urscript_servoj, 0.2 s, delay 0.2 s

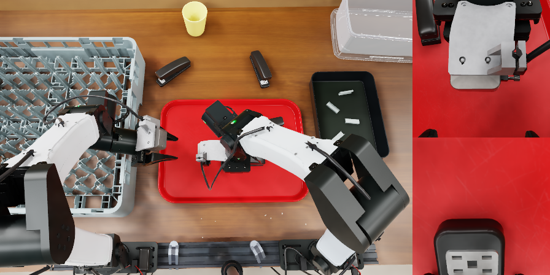R joints 39 109 63 -45 1 -50, 242 -50 19, -2 -2 -100, 100 -3 -2, 41. L joints 4 97 51 -53 62 102, 251 110 123, -3 -88 -46, -100 3 0, 46. Camera 64 30 785, 31 0 -95, -2 -100 0
servoj([0.6794, 1.9056, 1.1010, -0.7848, 0.0175, -0.8649]) # right
rq_move(144) # right
servoj([0.0682, 1.7015, 0.8984, -0.9181, 1.0751, 1.7761]) # left
rq_move(131) # left

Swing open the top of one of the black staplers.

servoj([0.6122, 1.7693, 1.0466, -0.8031, -0.0444, -0.9008]) # right
servoj([-0.0769, 1.6757, 0.7829, -0.6516, 1.0726, 1.5495]) # left
